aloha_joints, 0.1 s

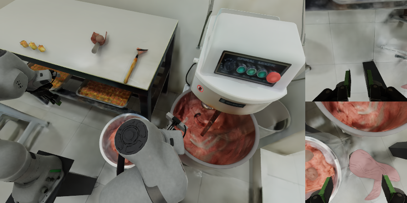R joints -19 -56 84 -132 42 110 67, 189 -53 762, 22 -21 -95, -48 -87 8, 88. L joints 10 -15 9 -169 -2 155 26, 324 576 659, 5 -5 -100, -8 -100 4, 30. Camera 40 -43 1353, 51 12 -85, 24 -97 0
[0.177, -0.262, 0.165, -2.941, -0.030, 2.704, 0.460, 0.35, -0.324, -0.979, 1.460, -2.297, 0.734, 1.926, 1.176, 1.00]

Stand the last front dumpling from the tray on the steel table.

[0.139, -0.129, 0.110, -2.959, -0.018, 2.843, 0.352, 0.35, -0.324, -0.979, 1.460, -2.297, 0.734, 1.926, 1.176, 1.00]
